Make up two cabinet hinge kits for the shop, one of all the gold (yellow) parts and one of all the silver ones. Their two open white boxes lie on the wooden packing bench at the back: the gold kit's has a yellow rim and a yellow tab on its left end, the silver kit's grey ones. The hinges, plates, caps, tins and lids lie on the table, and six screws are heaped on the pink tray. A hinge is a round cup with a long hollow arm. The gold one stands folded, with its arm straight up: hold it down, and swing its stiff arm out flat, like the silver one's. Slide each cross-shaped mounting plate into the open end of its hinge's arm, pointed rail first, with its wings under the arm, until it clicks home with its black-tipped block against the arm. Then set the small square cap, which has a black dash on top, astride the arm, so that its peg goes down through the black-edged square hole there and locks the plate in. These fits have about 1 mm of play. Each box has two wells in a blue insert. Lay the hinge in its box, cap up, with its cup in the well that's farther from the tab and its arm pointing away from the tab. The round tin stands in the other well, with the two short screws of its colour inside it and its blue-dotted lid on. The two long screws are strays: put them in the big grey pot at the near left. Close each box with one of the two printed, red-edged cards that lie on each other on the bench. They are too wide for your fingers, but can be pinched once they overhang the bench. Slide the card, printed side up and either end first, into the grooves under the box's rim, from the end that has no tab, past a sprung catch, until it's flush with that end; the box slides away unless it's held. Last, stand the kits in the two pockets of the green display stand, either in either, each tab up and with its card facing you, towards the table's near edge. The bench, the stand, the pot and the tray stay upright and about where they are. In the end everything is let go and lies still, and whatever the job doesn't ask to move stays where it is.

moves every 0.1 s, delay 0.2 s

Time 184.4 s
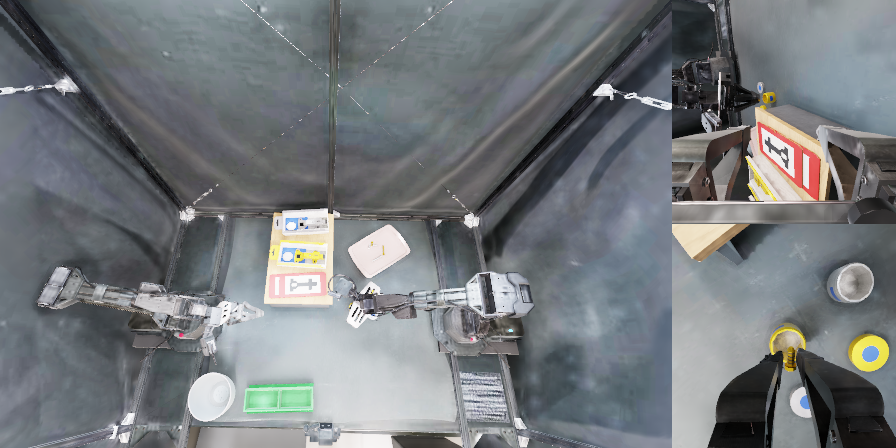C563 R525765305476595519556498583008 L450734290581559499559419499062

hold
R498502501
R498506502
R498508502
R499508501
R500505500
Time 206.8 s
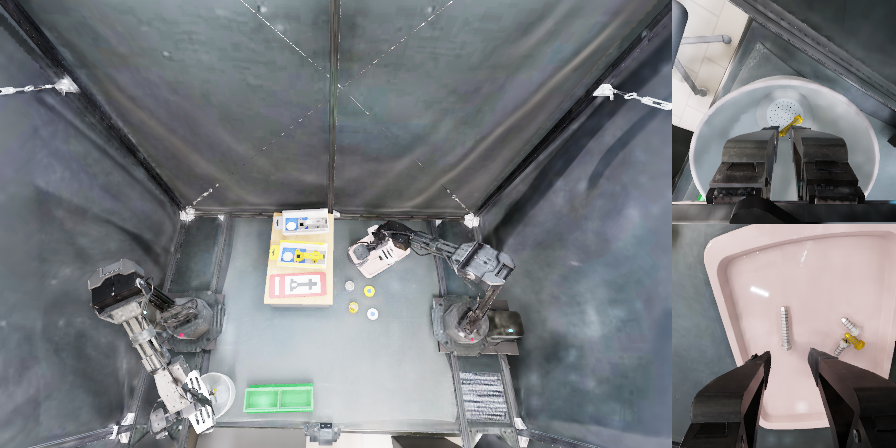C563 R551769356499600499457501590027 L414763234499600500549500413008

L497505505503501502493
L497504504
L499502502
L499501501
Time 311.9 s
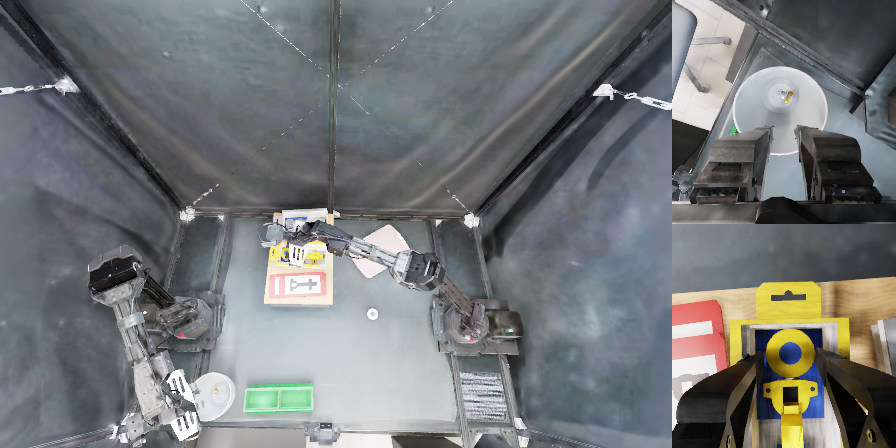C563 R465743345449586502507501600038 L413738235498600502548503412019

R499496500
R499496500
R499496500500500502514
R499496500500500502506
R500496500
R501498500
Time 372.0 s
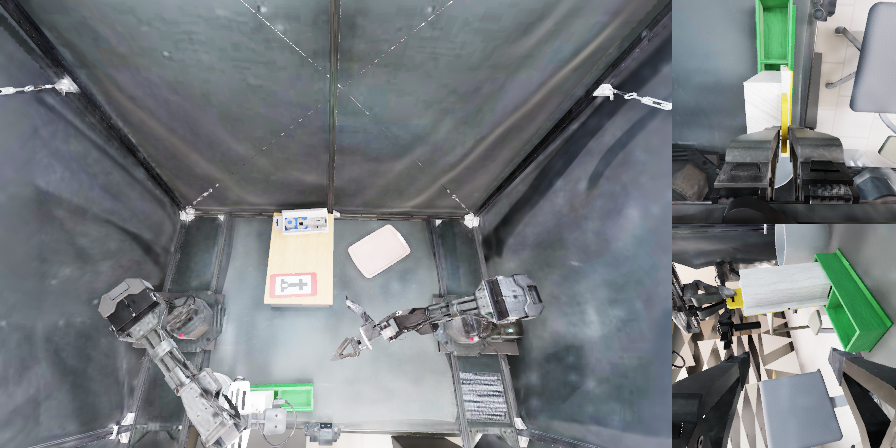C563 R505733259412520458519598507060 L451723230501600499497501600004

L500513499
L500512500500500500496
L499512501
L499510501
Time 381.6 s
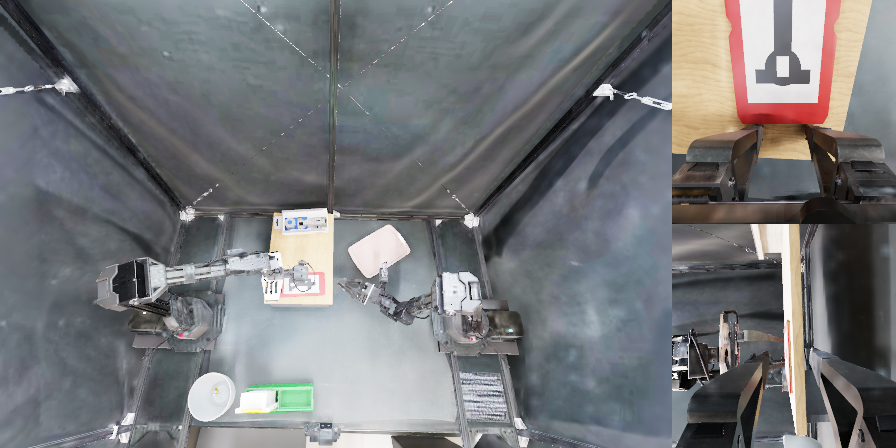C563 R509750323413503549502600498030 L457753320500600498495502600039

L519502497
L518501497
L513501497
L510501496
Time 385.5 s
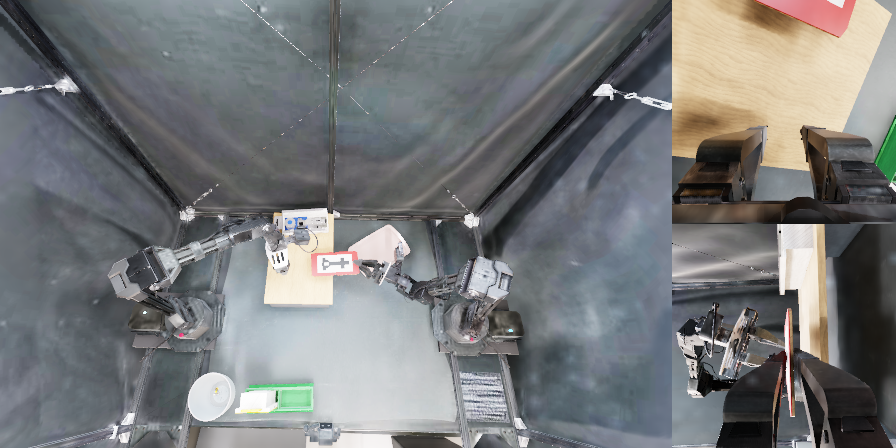C563 R522741340412502548501600497002 L463745332518594470468534589031

R516491536 L491494509491489492500
R515490537 L491494509491490492500
R514489539 L490495509491490492500
R513489540 L490495508491489491500
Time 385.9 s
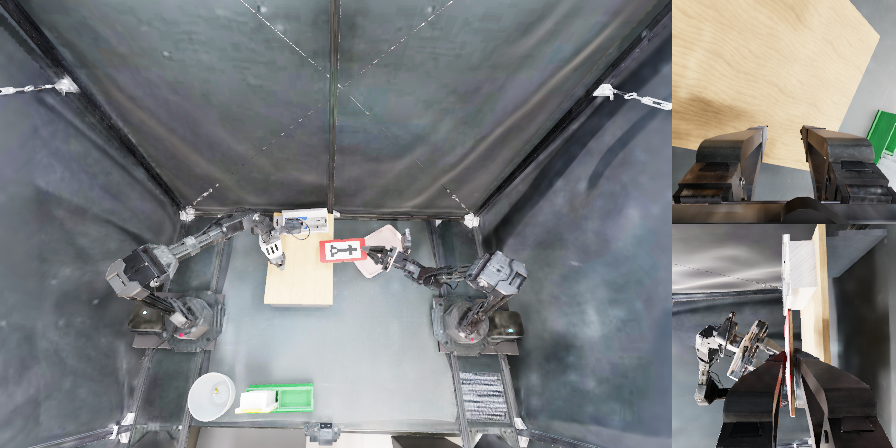C563 R529738351412504547502600496002 L461744335530588463461547579031

R513490540 L491495508492490491500
R513492542 L492495508492489491500
R512495543501500500498 L492495508492489491500
R512498543 L492495508493490491500
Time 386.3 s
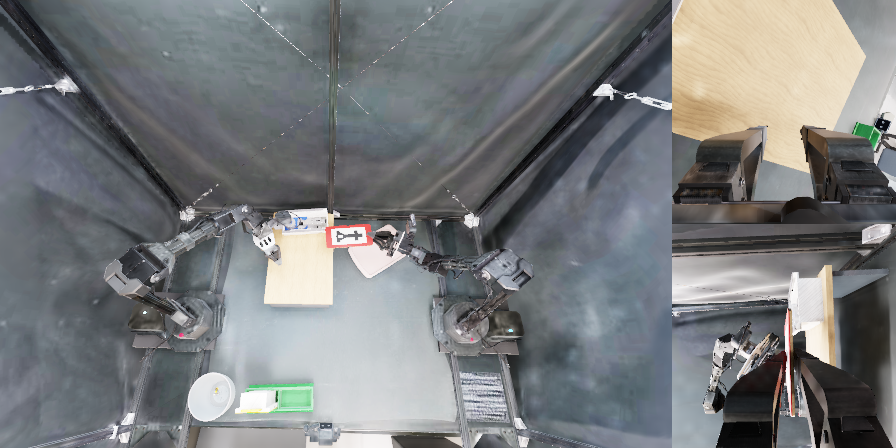C563 R534735363412503547501600496002 L459743338543580458457559568031

R510506543 L491495510492488490500
R507514542500500500498 L490495511490486488500
R504510530 L493496507493490491500
R501509518 L493497507493489491500
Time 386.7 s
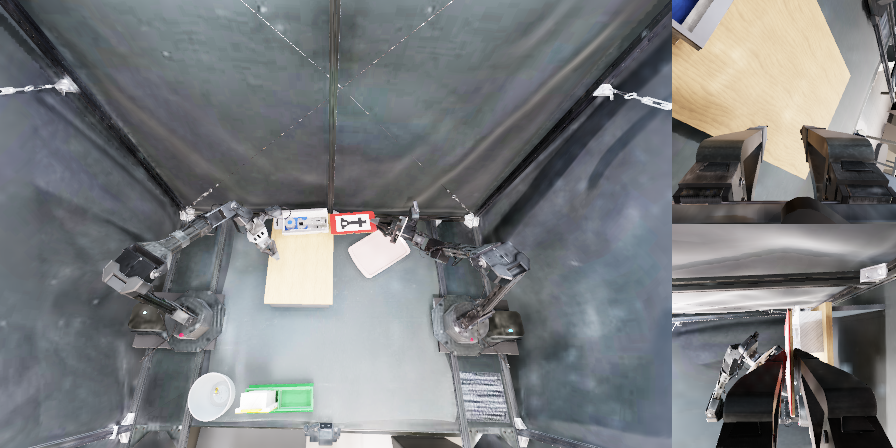C563 R537736376411503546502600497002 L457742342557570458456570556031

R498510511 L493498508491488489500
R498506509 L490498513490484487500
R499502508 L489498515490483486500
R500499507 L490498514491483486500
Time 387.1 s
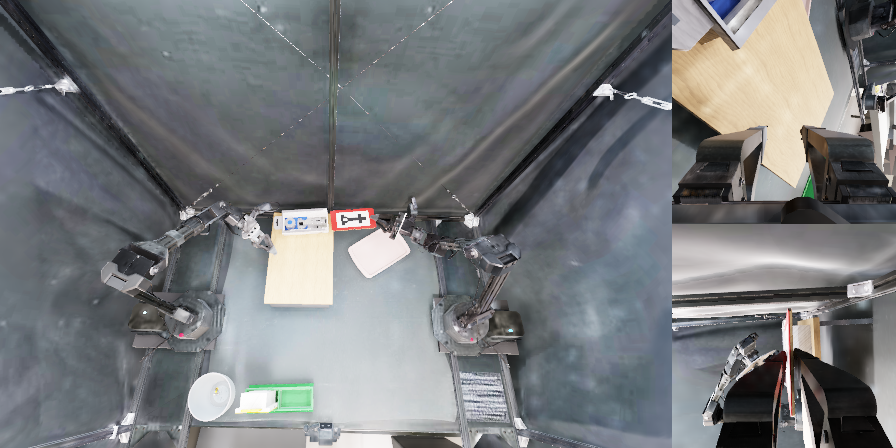C563 R538740381411504546502600496002 L455741346571559462457580543031

R500498507 L491498513491483486500
R500498506 L491498513491483486500
R501498506 L490498514492482486500
R500499504 L490498515492482486500
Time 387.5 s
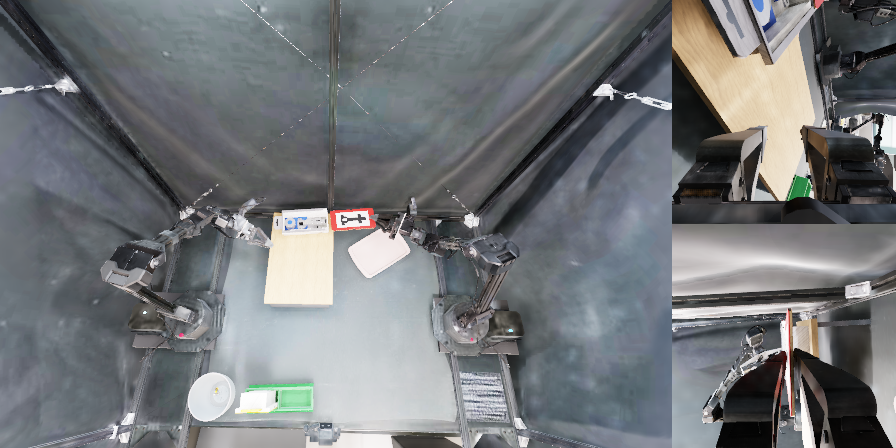C563 R537740382411504546502600496002 L452740352586543473464590526031

R501499504 L490498516493482486500
R501499503 L490499516494481486500
L490499517495481486500
L490500519495480487500
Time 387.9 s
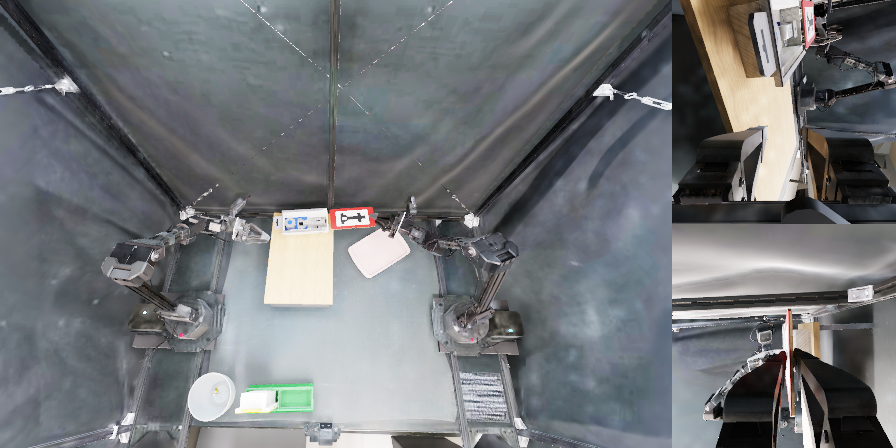C563 R537740383411503546501600496002 L449740358596527490475596512031

L490500520496480487500
L493502518497482489500
L495503516498485491500
L497503512498488493500
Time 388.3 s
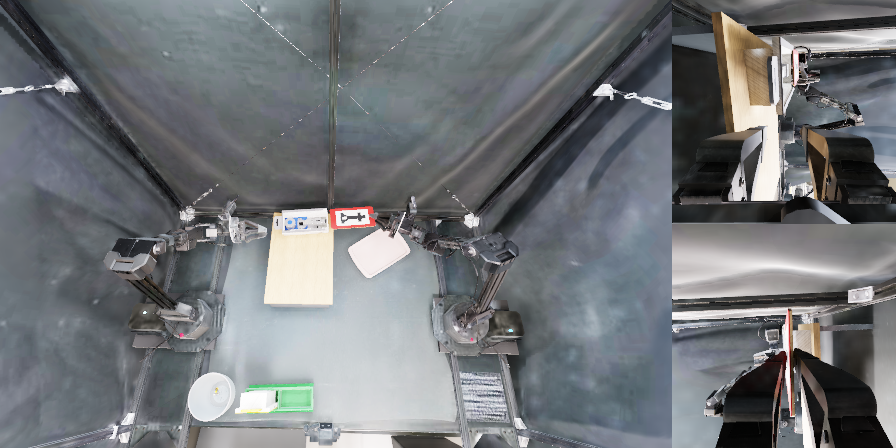C563 R537740383411503546501600496002 L447740366598512512487599503031

L499502508499491494500
L501503505499493495500
L504503502500495496500
L505503500500496497500
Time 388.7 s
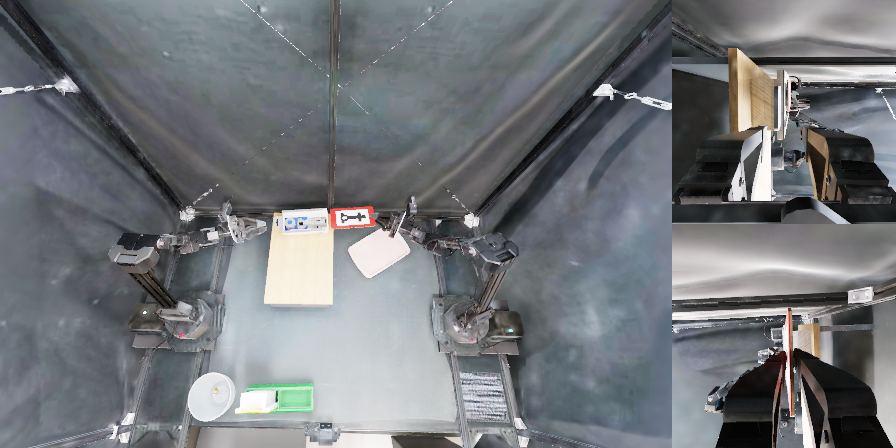C563 R537740383411503546501600496003 L446741372596505527495600500031

L505504500500497497500
L504503499500498497500
L502501497
L500500496
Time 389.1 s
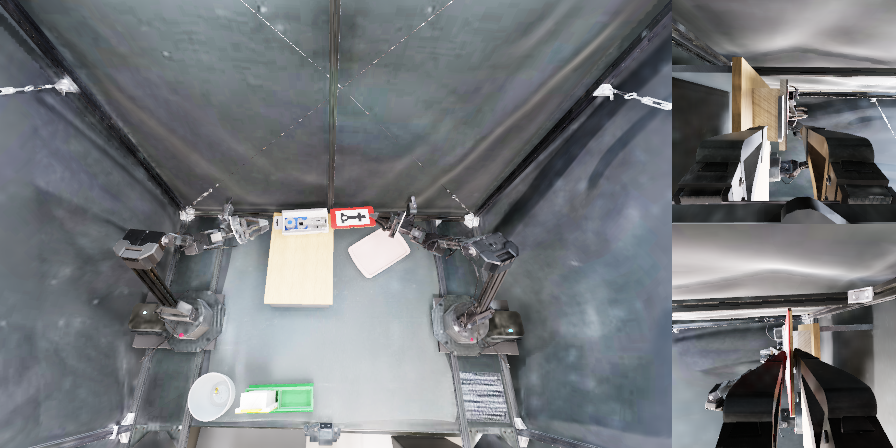C563 R537740383411503546501600496003 L447742374595503532498600499031

L500500495
L500500495
L500499495
L500499495
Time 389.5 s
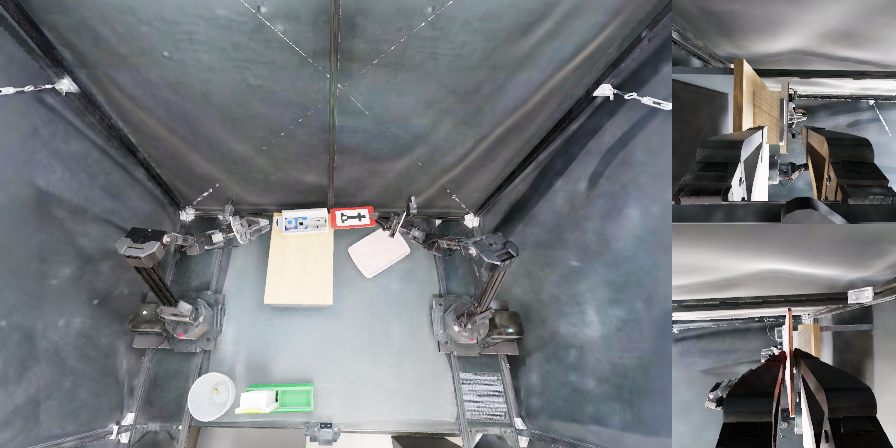C563 R537740383411503546501600496003 L447743374594502533499600499031

L500499497
hold
hold
hold
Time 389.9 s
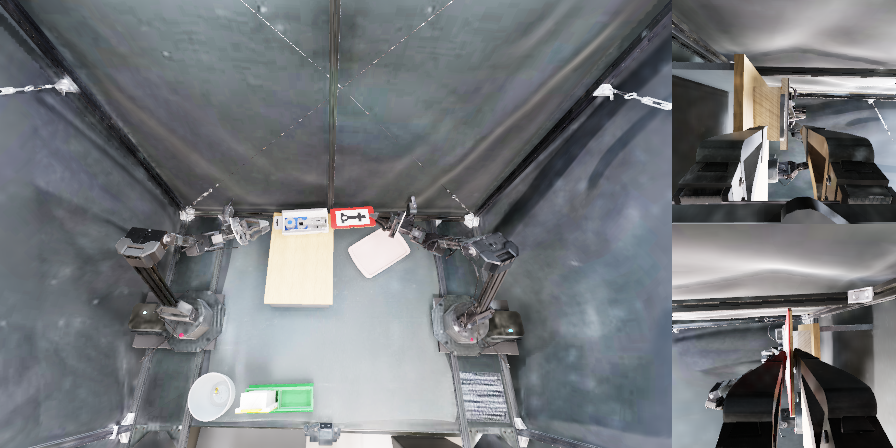C563 R537740383411503546501600496003 L447743373594501533499600499031

L508499502
L513499505
L513499505
L512499506
L510499508
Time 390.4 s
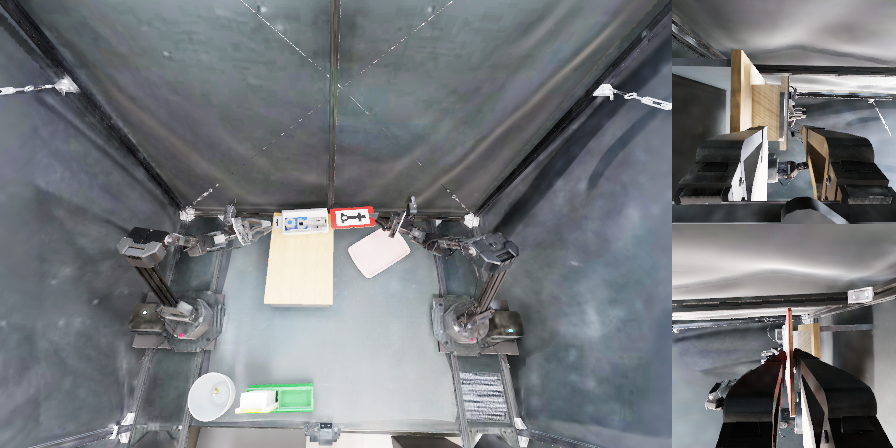C563 R537740383411503546501600496003 L450743373595501532499600499031

L510500508
L509500508
L508500508
L508500507
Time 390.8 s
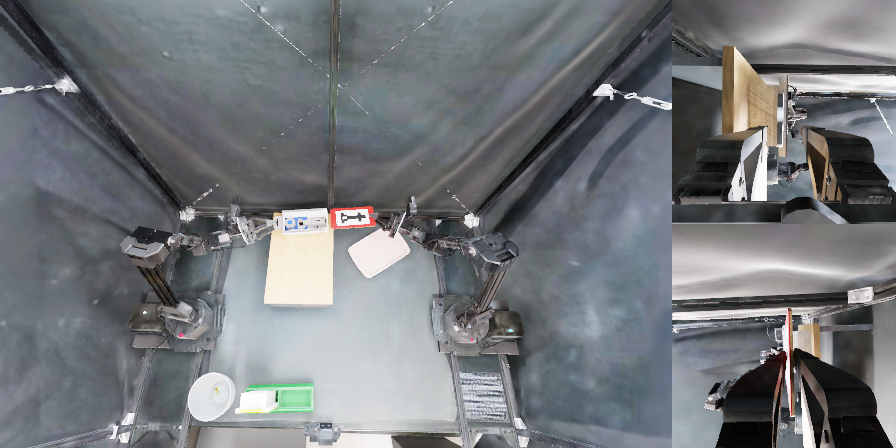C563 R537740383411503546501600496003 L454743374595501532499600499031

L508500507
L506500506
L503500506
L501500505499499500469
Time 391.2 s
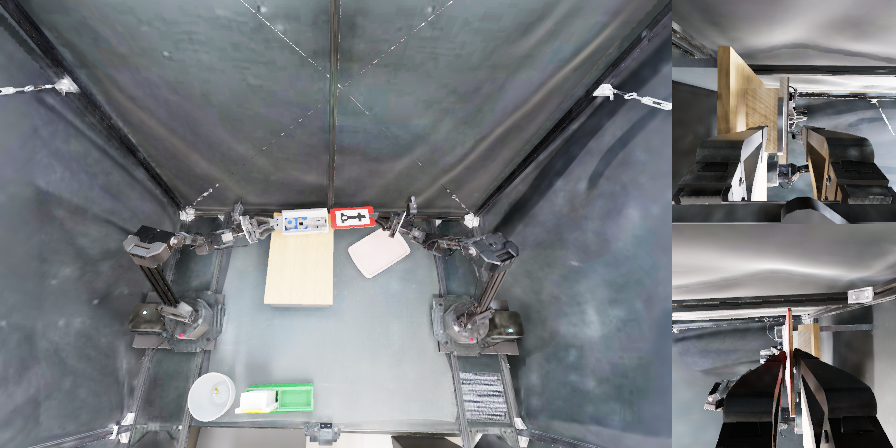C563 R537740383411503546501600496003 L456743375595501532499600499031

L501500505499499500469
L500499505500499500484
L500499504
L500499504
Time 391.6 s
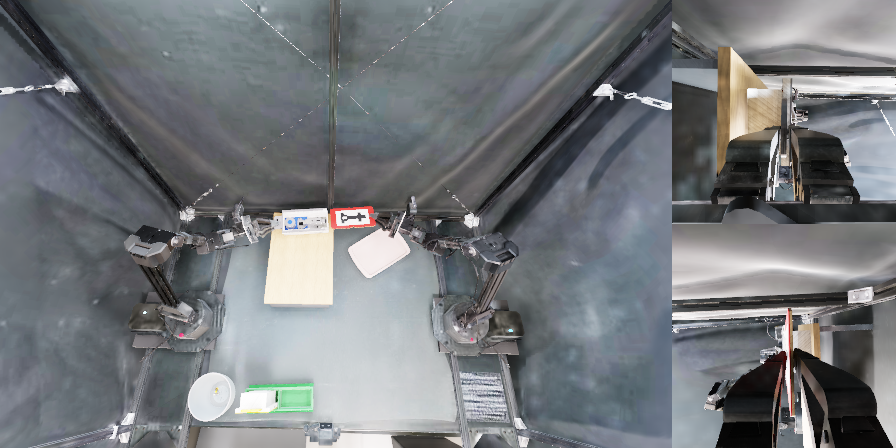C563 R537740383411503546501600496003 L456743375595502533499600499005

L500499503
L500499502
hold
hold
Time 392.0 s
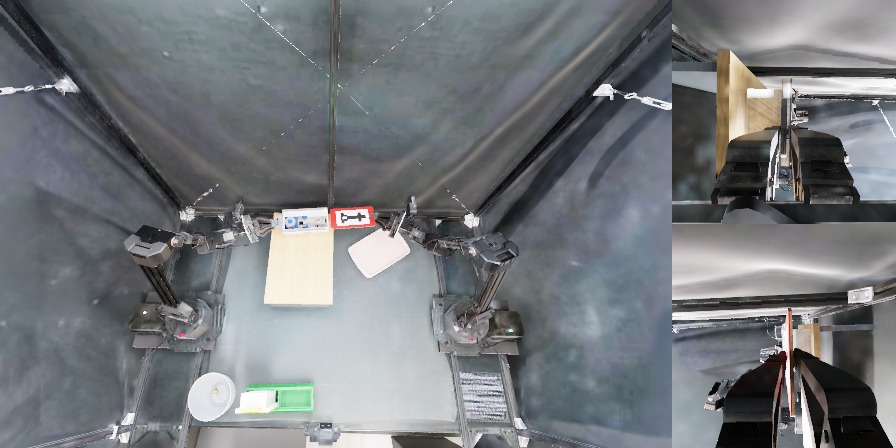C563 R537740383411503546501600496003 L457743376594502533498600499005

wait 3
R498500500
R496499501
R494499502
R493499502
R491498500
R490499499
R490500498
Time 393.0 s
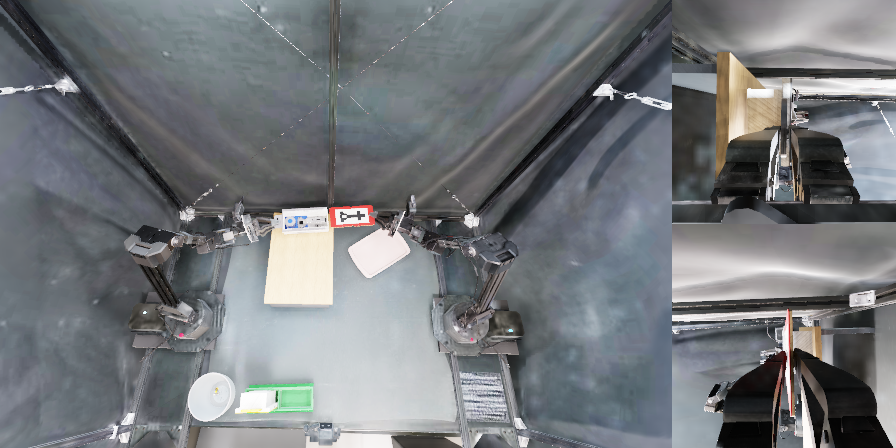C563 R537740384412503547501600497003 L457743376594502533498600499005

R491501498
R493504499500500498498
R494506499500500497498
R493505499
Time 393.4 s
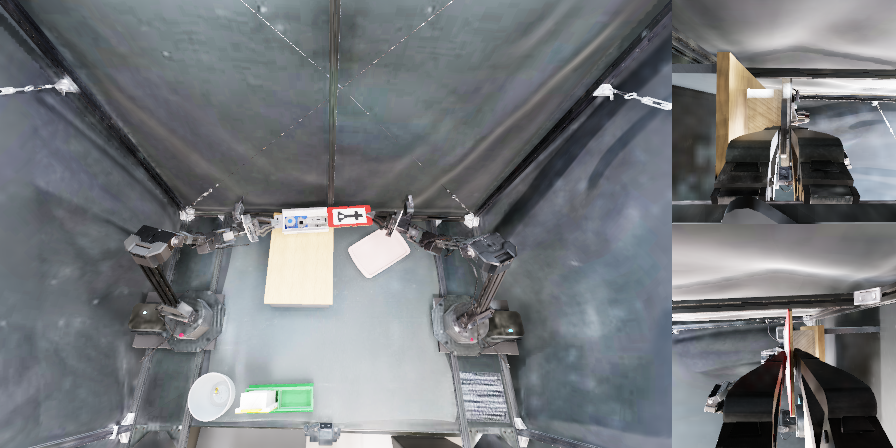C563 R534739384412503547501600497003 L457743376594502533499600499005

R491503499
R489503498
R489503498
R489503499
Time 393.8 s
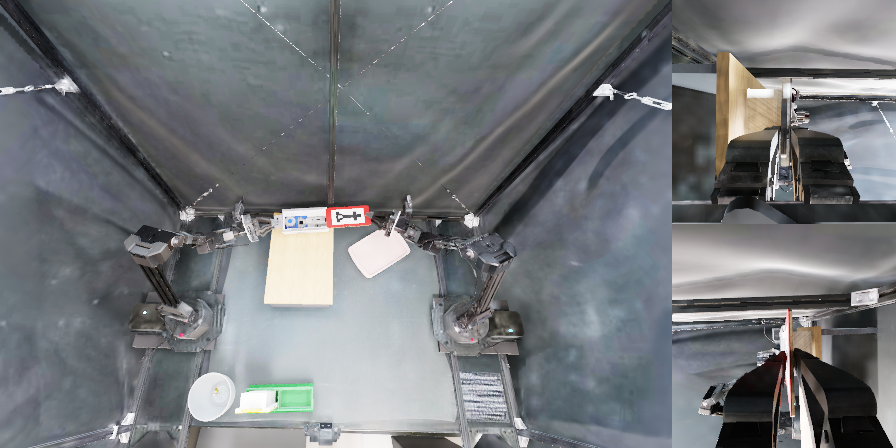C563 R533740384412504547503600497003 L457743376594502533499600499005

R489503499
R489503499
R490504498
R490503499
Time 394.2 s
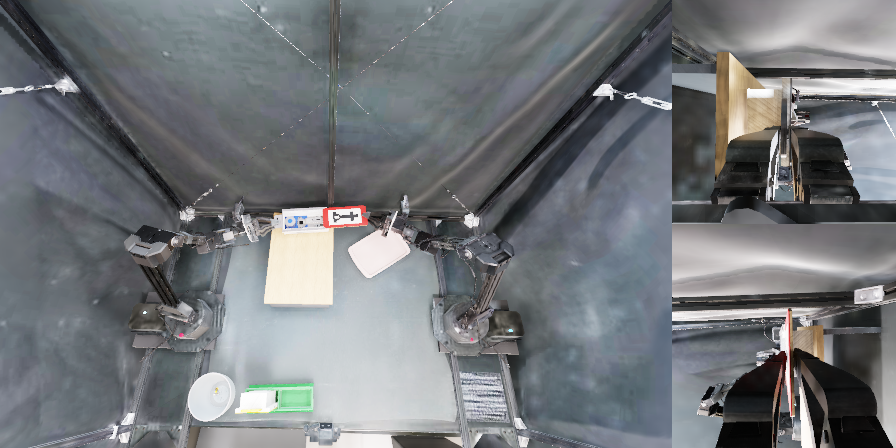C563 R530740383412504547503600497003 L457743376594502533499600499005

R489503499
R488504498
R488503498500499501498
R488504498
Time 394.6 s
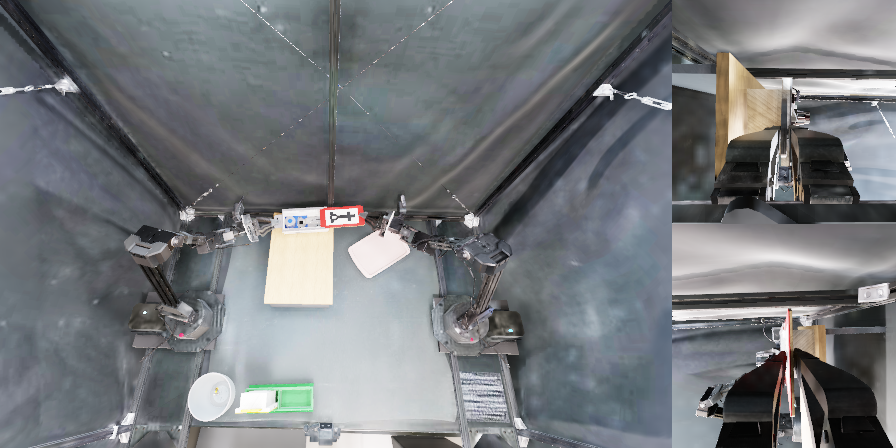C563 R527740383412504547503600497003 L457743376594502533499600499005

R488503498
R490503497
R490503497
R489502498
